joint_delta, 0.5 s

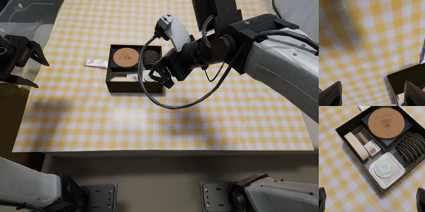R joints 22 86 70 -36 -26 -20, 336 -18 187, 34 60 -72, 79 -60 -12, 97. L joints 22 103 98 -85 10 -52, 317 326 175, 8 -16 -98, 96 -26 12, 66. Camera 48 0 551, 41 -1 -91, -2 -100 0

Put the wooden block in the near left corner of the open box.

R494483491533511505501
